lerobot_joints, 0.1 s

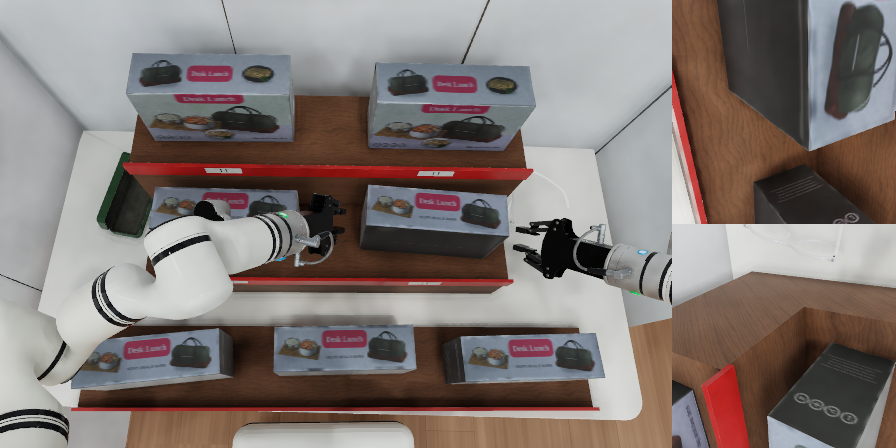R joints 7 63 -88 -85 -73 -66 257, 395 -307 265, 49 52 -70, -84 6 -54, 23. L joints -56 -96 107 101 128 81 -326, 421 -10 273, 41 -47 -78, 87 -6 49, 24. Camera 161 13 955, 35 -3 -94, 0 -100 3
{"right_j1.pos": 7.2, "right_j2.pos": 62.9, "right_j3.pos": -88.1, "right_j4.pos": -85.3, "right_j5.pos": -72.7, "right_j6.pos": -66.3, "right_j7.pos": 257.1, "right_grip.pos": 38, "left_j1.pos": -55.9, "left_j2.pos": -95.9, "left_j3.pos": 106.9, "left_j4.pos": 101.1, "left_j5.pos": 127.8, "left_j6.pos": 80.5, "left_j7.pos": -326.0, "left_grip.pos": 40}

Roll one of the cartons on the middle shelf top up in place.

{"right_j1.pos": 6.4, "right_j2.pos": 62.9, "right_j3.pos": -87.4, "right_j4.pos": -84.2, "right_j5.pos": -71.9, "right_j6.pos": -67.1, "right_j7.pos": 255.4, "right_grip.pos": 40, "left_j1.pos": -57.7, "left_j2.pos": -97.1, "left_j3.pos": 107.3, "left_j4.pos": 99.6, "left_j5.pos": 128.0, "left_j6.pos": 81.0, "left_j7.pos": -327.0, "left_grip.pos": 39}
